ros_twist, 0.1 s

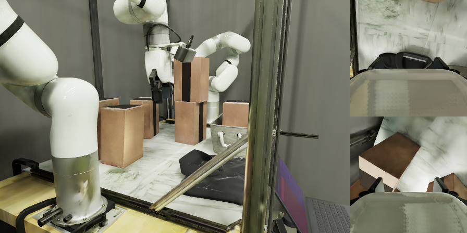R 204 -249 239, 9 46 -89, -76 -54 -36, 89. L -67 246 250, -5 -8 -100, 21 -97 6, 89. Camera -413 853 330, 44 -88 -19, -90 -44 0

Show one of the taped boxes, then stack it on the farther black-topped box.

right_twist: {linear: {x: 0.140, y: 0.040, z: -0.004}, angular: {x: 0.17, y: 0.98, z: -0.76}}
right_gripper: {position: 0.089}
left_twist: {linear: {x: 0.000, y: 0.000, z: 0.000}, angular: {x: 0.00, y: 0.00, z: 0.00}}
left_gripper: {position: 0.089}
